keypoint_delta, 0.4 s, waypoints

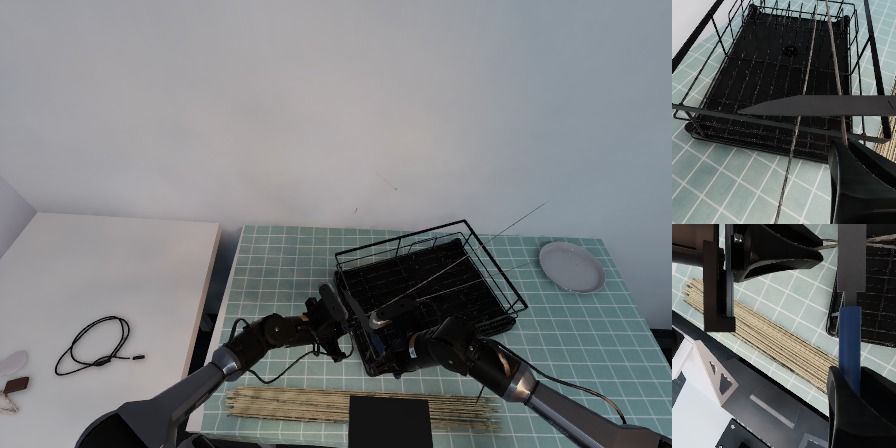R 107 713 235, -33 93 19, 87 22 45, 15. L 26 740 314, 68 64 34, 46 -1 -89, 3. Camera 925, 0 77 63, 100 0 0

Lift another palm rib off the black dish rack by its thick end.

R480516488512503507487496494 L500500500498500504502500496
